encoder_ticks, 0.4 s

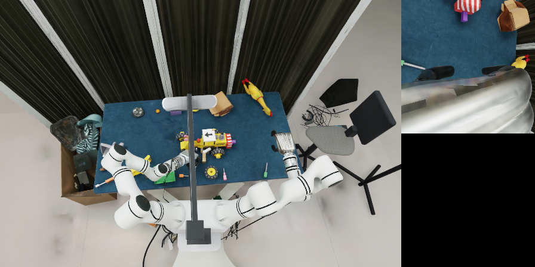R joints 21 -51 -15 -110 -78 99 -13, 345 -398 242, 47 33 -82, 86 2 51, 43, tips -7 86 129, -20 123 150, -18 82 83, -33 77 73, -53 77 67. L joints -64 -88 -11 -109 13 42 54, 289 19 53, -41 -31 -86, 84 -50 -22, 15, tips -5 96 132, 14 110 157, 19 77 104, 39 77 99, 54 76 80. Camera -154 7 1356, 45 -3 -89, -6 -100 0
2285,1467,1878,793,1157,3169,1900,43,-7,86,129,-20,123,150,-18,82,83,-33,77,73,-53,77,67,1317,1042,1919,808,2196,2524,2663,15,-5,96,132,14,110,157,19,77,104,39,77,99,54,76,80

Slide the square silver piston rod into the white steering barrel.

2285,1467,1878,793,1157,3169,1900,50,-7,86,129,-20,122,150,-18,82,83,-33,77,73,-53,77,67,1255,1085,1945,706,2230,2627,2746,0,-5,96,132,14,110,157,19,77,104,39,77,99,54,76,80
